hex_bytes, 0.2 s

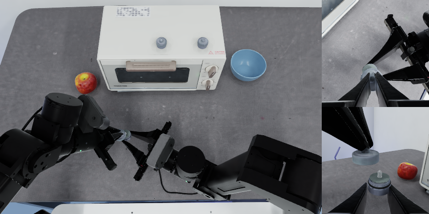R -89 644 225, -87 1 49, 49 -1 87, 25. L -110 586 215, 54 75 38, 58 -1 -82, 8. Camera 779, -1 90 44, 100 1 0

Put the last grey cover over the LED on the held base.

800800800800800800FFF8277FA88A800800800FFF
